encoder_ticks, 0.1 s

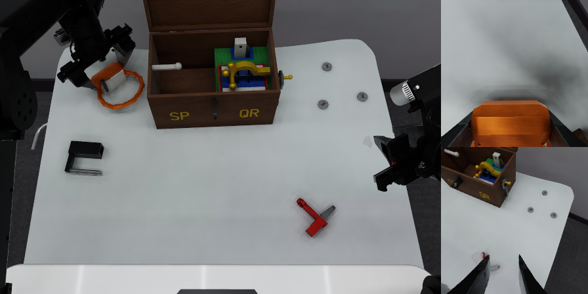R joints 5 40 36 -41 -15 -16, 231 -244 221, 64 30 -71, 43 -90 0, 30. L joints -7 150 130 -67 1 -51, 497 219 25, -1 -2 -100, 67 -74 1, 72. Camera 5 2 691, 43 -2 -90, -5 -100 0
2101,2507,2457,1584,1881,1869,30,1966,3755,3522,1289,2057,1467,72

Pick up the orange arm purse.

2101,2507,2457,1584,1881,1869,30,1966,3729,3558,1228,2056,1467,63
